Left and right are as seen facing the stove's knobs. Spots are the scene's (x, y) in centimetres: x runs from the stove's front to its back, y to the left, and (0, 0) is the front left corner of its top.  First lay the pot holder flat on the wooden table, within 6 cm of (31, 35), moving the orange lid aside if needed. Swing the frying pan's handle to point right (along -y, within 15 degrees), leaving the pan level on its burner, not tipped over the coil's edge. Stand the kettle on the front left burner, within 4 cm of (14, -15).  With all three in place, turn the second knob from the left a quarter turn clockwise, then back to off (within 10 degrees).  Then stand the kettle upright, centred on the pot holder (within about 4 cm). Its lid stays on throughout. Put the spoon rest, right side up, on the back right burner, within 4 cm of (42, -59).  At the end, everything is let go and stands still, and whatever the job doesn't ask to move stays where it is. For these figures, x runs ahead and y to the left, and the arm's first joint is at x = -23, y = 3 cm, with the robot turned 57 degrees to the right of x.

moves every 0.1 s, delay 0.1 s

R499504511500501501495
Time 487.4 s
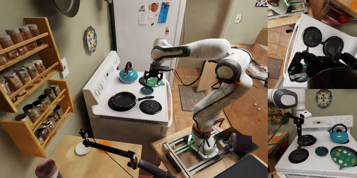C536 R538668490487598484403484483090e625583413

R498508522501502502495
R497512536501504504486
R497515545502505505490
R496516549501504505492
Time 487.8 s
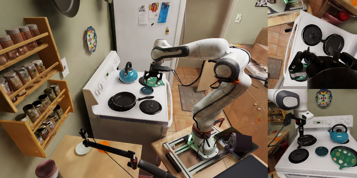C536 R537670497484598486403482487074e623583416

R495515550501504506490
R493514551501504506490
R492514551501504507490
R492509537501502505500
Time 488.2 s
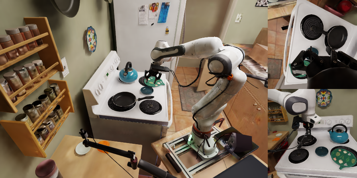C536 R537675509480597488403478491065e620583423

R492509537501503506490
R491509540501503506490
R491511546501504507492
R493508536500503506500
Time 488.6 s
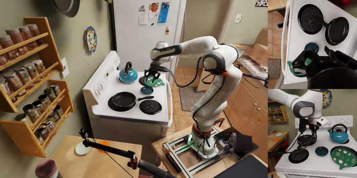C536 R536679522474596491404474494054e617583431

R493510539500503506490
R492511542501503506490
R492512547502504507490
R493509537501502505500
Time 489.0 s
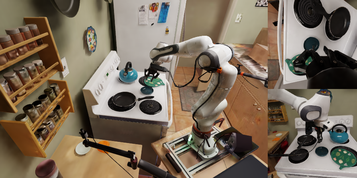C536 R535683532470595493405470498044e614585438

R493511539501503505490
R492511542501503506490
R491513548502504507492
R493510538501503506500
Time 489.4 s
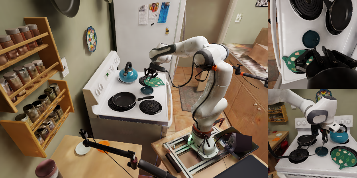C536 R534687543466594496406466501034e611587446

R493513539501503505490
R492514541502503506490
R490516547502504507492
R492513537502503506500
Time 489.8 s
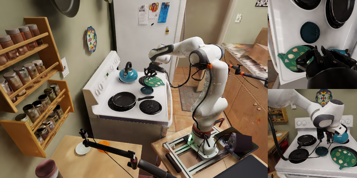C536 R533690552462593498407462504024e609589453

R492516539501503505490
R491517541502503506490
R489519545502504507492
R491516536502503505500
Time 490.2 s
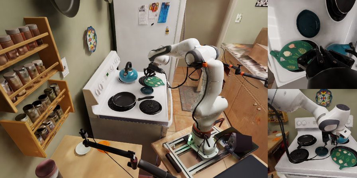C536 R531695562458591501409458507013e606593460

R492517535502502505491
R491515532502502505491
R491513531502502505492
R492512528502502505500
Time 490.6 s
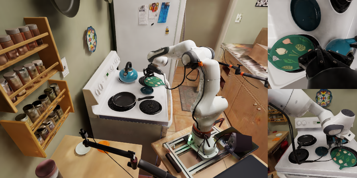C536 R529701571455589503411455510004e604598468

R493511525501502504500
R494507520501501504500
R494505517501501503490
R494504515502501503496
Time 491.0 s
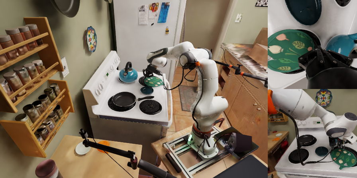C536 R528705575454588504412453511003e602601472

R494504514502501503497
R495505514501501503500
R494505514501501504500
R495505513501501504500
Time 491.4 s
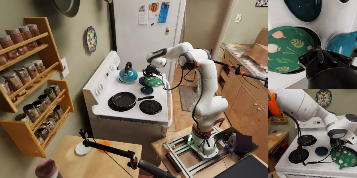C536 R528706578453588505413452512000e602603474

R496503511501500503500
R497501509
R497499507
R497499506
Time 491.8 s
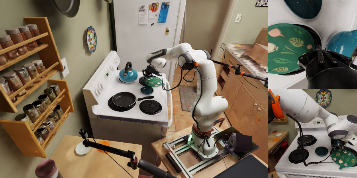C536 R527707580452588506413452513000e601605475

R497499505
R497499505
R498500504
R499500503
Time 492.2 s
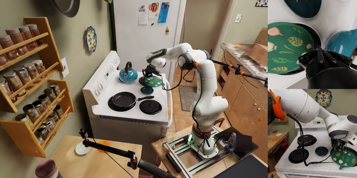C536 R527707580451587506414451512000e601605475

hold
hold
hold
hold
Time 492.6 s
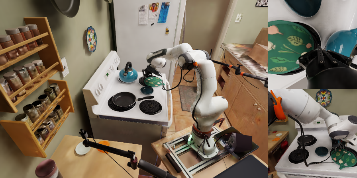C536 R526707581450587506414450512000e601606476

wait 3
R496508500
R493516501
R493518501
R494518501
R496514502
R498511502
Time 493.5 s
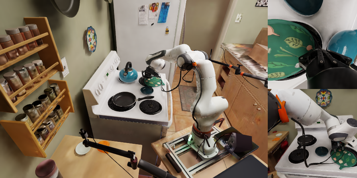C536 R525712581450587506414450512000e601607478

R504506500
R510503499
R522502497
R532502494
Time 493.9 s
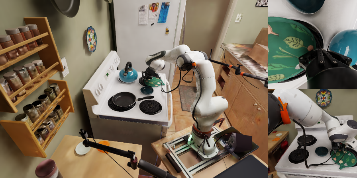C536 R526714582450586506415450512000e601608478

R542502490
R548502485
R546502482
R542502479
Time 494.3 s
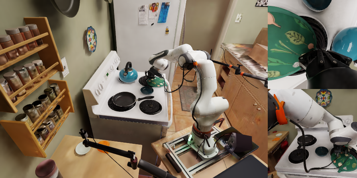C536 R537713584449586508415448512000e605606478

R529490479
R518478480
R519468480499499501514
R525462479499499504500
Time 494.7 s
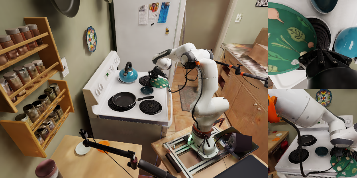C536 R543710583449586509415448512002e608603475

R539471477499499508509
R549482476499499511500
R554492475499498513500
R541497476499498510500
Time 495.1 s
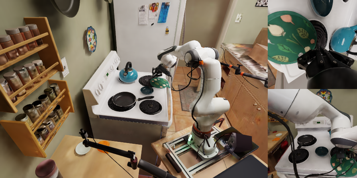C536 R555704582441580511421440511012e613598471

R537497476499498510508
R535495476500498512508
R539494476500498514506
R533494478500498511500
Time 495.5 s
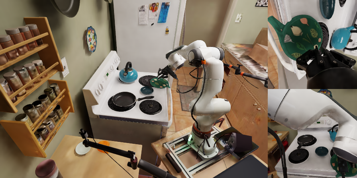C536 R566704579431572511429430510020e619597470

R536494479500498511508
R536495479501498512508
R540495478501498514508
R533496480500498511500
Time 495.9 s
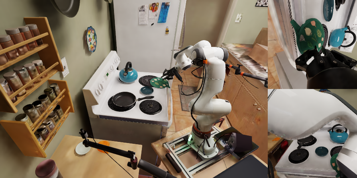C536 R577705577424564512436423509028e623597470

R533498482500499511507
R528501484500499511507
R525503485500498511507
R522505487500498510500
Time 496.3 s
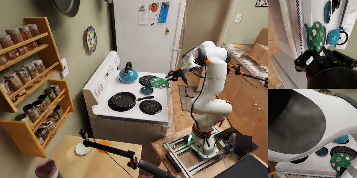C536 R589705574417555513446416507035e629597470

R519504488499498508500
R512501490499499506500
R508500492499499505500
R506498493499499505500
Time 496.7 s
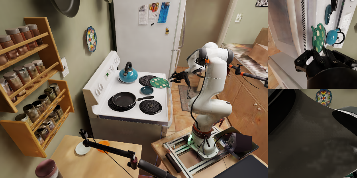C536 R594707573414550514451413507035e632599472

R507499493499498505500
R508499493499498505500
R509500494499498505500
R509500495499499505500
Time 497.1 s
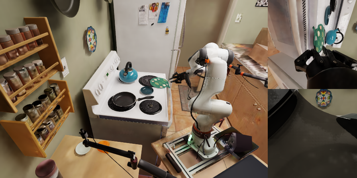C536 R596708572413547514453412506035e633600473

R507499496499499505500
R504497496499499504500
R502496496499498503500
R500496496
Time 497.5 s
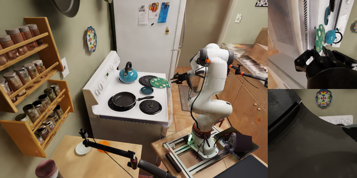C536 R598709572412545514455411506035e635600474

R500496496
R500496496
R500497497
R500499498
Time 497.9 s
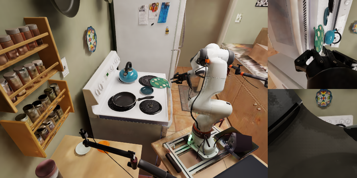C536 R598707571411543513457410506035e635601474

hold
R500501498
R500501498
R500501499
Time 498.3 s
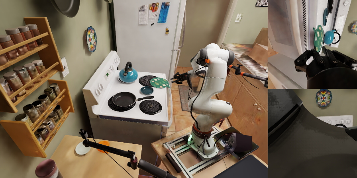C536 R598707571410543513458410506035e635601474

hold
R497509497
R495517495
R492525494
R489531493
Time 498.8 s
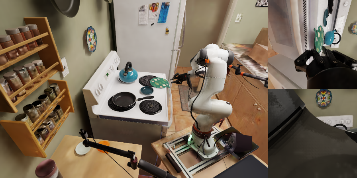C536 R597710570410543511458410507035e635602476

R486527495
R484520499502502498500
R482511502502503498500
R481505504503504499500
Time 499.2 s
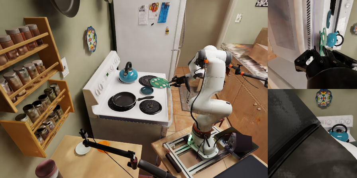C536 R593717568410543508457410507035e634604478

R487502503503504499466
R493502502502504499466
R498503501502504499468
R500503500502504499479
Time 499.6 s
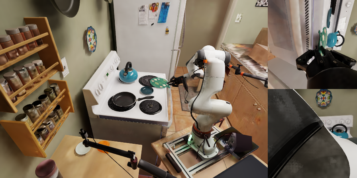C536 R589716569410543509458410507015e633604479

R500503500502503498485
R501503499502503498487
R501504498501503498487
R501504498501503498488
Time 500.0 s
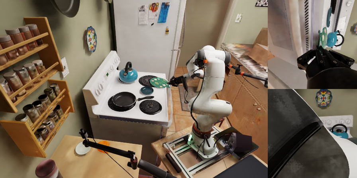C536 R589716570410542510458409506013e633604479

R502504498
R502503498
R502503499
R502503499
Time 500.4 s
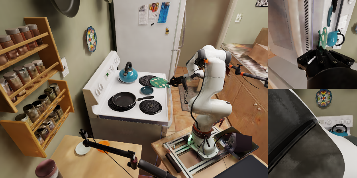C536 R589716570411543513457410506012e633603477

R502494499
R502484499
R500467497
R498452496
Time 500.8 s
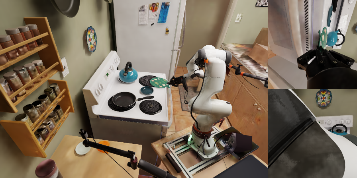C536 R589715570411544514457410506011e632601475

R493438491
R489429485498498500491
R484428480498498501492
R482429475498497502493
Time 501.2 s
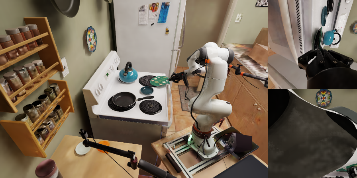C536 R588700569412545516455411505006e630595467

R483441475497497502495
R485452477497497502500
R488466482497496502500
R490476487497496503500
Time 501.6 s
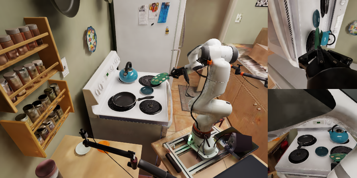C536 R586689565413546516454411505003e628590458

R491482491497496504500
R492484493497496504498
R492483494498496504498
R492482495498496504498
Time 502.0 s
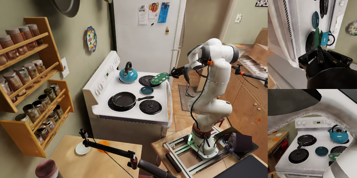C536 R585688564413546516454411506003e627589455

R493483497498497503498
R496486499499498502498
R498491500
R499496501
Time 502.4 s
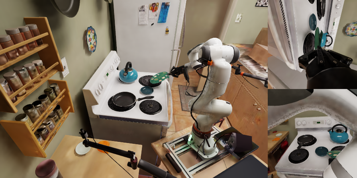C536 R584683562411544513456410506003e627589455

hold
R500502501
R500503501
R500503501
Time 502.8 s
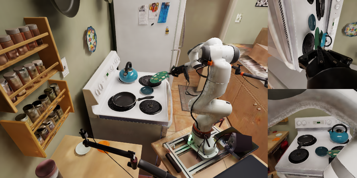C536 R583683562411544513457410506002e627588454

R500502501
R500502501
R500502501
R500502501
R500502501
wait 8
R492495492500498500498
R485489483500495500498
R476483473501493499498
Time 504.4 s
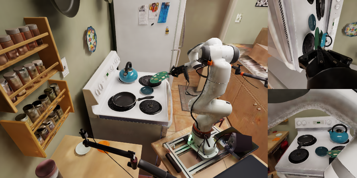C536 R582683562411544511457410506002e626588454

R472477465501492499498
R470474459501492498498
R479480464500494498498
R480480461499495498498
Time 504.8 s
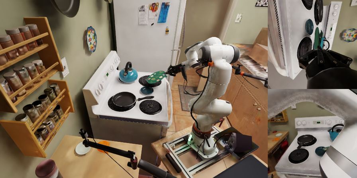C536 R573677555410544504456410500002e624587450

R479480459499494498498
R475479456499493498498
R479483462499495498498
R478482461499495498498
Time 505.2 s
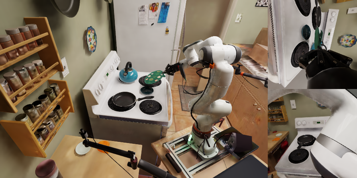C536 R567672548410545498456410496002e623585444

R478482459499494498498
R475481456499494498498
R481484462499495498498
R480485461499495498498
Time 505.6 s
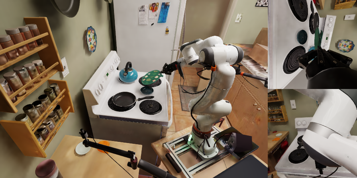C536 R560667539411545492455411493002e621584437

R478486459499494498498
R475486456499493498498
R480489462499495497498
R479490461500495497498
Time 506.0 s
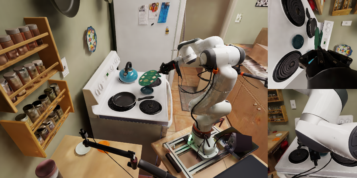C536 R551662529412546485456411489002e619583430

R478491459500495497498
R475491455500494497498
R481493462499495498498
R480495461499495498498
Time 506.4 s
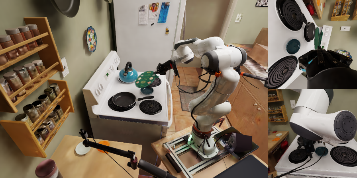C536 R543659520414547479455412484002e618583425

R478496460499495498498
R475496457499494498498
R479497463500495498498
R478497463500496498498
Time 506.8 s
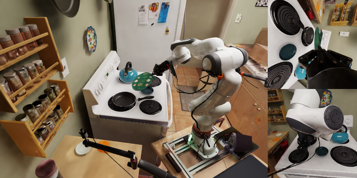C536 R535658510417549472455413481002e618583420

R477499462500496499498
R474500459500495499498
R478500466499497499498
R478500466499497499498
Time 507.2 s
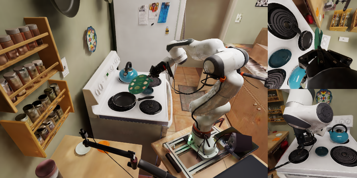C536 R527658500420550465456413477002e617583417

R476500465500497499498
R473501462500496499498
R478502468
R479503467501498499498
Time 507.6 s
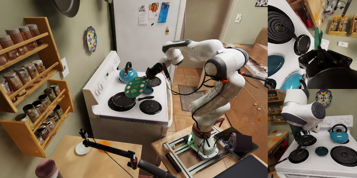C536 R520657492423550460458413474002e617583415

R479504466501497499498
R477505462501497498498
R482505469501498498498
R483506468502498498498
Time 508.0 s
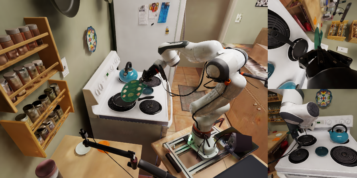C536 R512657480428550453459414470002e617584413

R483507465502498499498
R481508461502497499498
R485508467
R488509466502498499498
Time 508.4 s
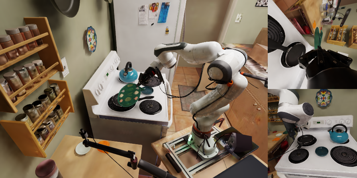C536 R507658471431551448461414467002e617584411

R489510464502498498498
R488511459502497498498
R490510466
R492511465502499499499
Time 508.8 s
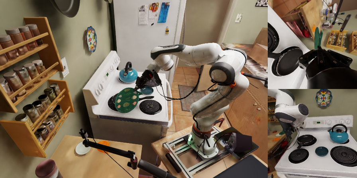C536 R503660458437552443463415463002e618584409

R494512463502498499498
R494513458502497499499
R496512466
R496513465503498499498
